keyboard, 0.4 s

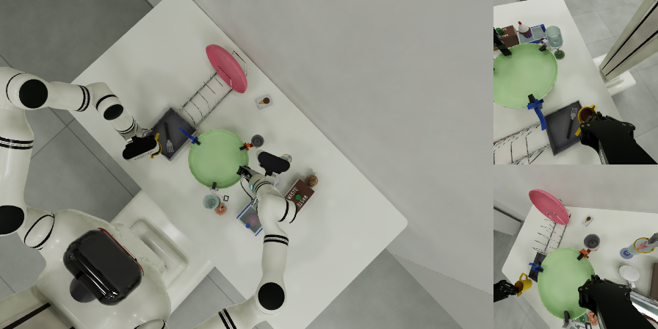R 15 1232 74, -24 90 36, 88 36 -32, 4. L -307 1238 133, 8 96 -26, -90 -4 -42, 5. Camera 1354, 1 100 7, 100 -1 0

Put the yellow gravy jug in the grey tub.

R> x4 L> d37 f7 w28 k7 q3 l7 x5
